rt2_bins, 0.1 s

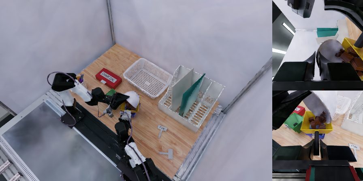R 194 -86 131, 84 49 -23, 50 -86 1, 17. L 254 -35 240, 33 -93 19, 11 -16 -98, 7. Camera -169 -454 1235, 43 35 -84, 63 -78 0

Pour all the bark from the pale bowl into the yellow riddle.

0 128 128 128 128 128 128 255 128 128 128 128 129 128 255
